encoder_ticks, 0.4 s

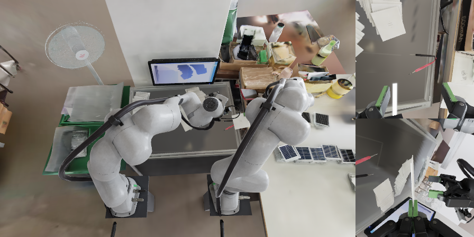R joints -13 17 -34 -121 45 79 93, 388 -444 215, 1 89 -46, -41 42 81, 2. L joints -56 19 -1 -115 14 159 -78, 395 -286 196, 31 -31 -90, 14 -92 37, 91. Camera -166 -30 1246, 46 0 -89, -2 -100 -1
1903,2240,1662,674,2559,2944,3100,2,1415,2267,2041,744,2212,3855,1157,91

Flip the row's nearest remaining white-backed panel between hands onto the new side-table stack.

1804,2315,1653,776,2499,2864,2868,0,1382,2275,2084,753,2268,3819,1090,91
